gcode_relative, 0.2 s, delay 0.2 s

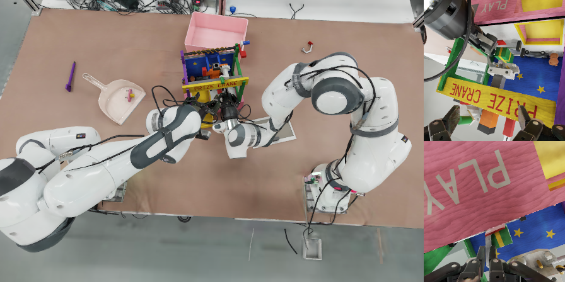R 388 -27 133, 98 20 0, -19 92 34, 7. L 274 49 264, 88 -33 -34, 24 93 -26, 75. Camera -207 10 1090, 32 1 -95, 5 -100 1

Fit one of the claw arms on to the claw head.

T1 G91 G1 X-0.6 Y0.6 Z0.2 A0.3 B0.4 C0.2 S28.4
T2 G91 G1 X0.0 Y0.0 Z0.0 A0.0 B0.0 C0.0 S75.6
